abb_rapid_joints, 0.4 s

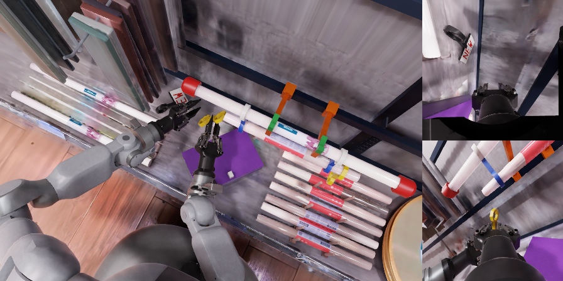R joints -51 91 -22 71 37 32 19, 543 152 221, 95 29 6, 27 -78 -57, 17. L joints 52 -43 9 -80 -151 5 11, 588 237 148, 88 -38 -29, 37 16 92, 36. Camera 181 -19 1291, 26 13 -96, 45 -89 0
T_ROB_R: MoveAbsJ [-51.0,91.2,-22.1,70.6,37.2,31.9,19.1], vmax, fine, tool0;
T_ROB_R: g_MoveTo 17.5;
T_ROB_L: MoveAbsJ [52.3,-43.4,8.8,-80.3,-151.3,4.8,11.5], vmax, fine, tool0;
T_ROB_L: g_MoveTo 35.7;

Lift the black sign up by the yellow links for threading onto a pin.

T_ROB_R: MoveAbsJ [-46.6,84.5,-27.8,78.8,28.4,24.5,22.9], vmax, fine, tool0;
T_ROB_R: g_MoveTo 0.0;
T_ROB_L: MoveAbsJ [55.6,-52.0,-14.3,-75.2,-166.9,9.1,-16.2], vmax, fine, tool0;
T_ROB_L: g_MoveTo 36.3;
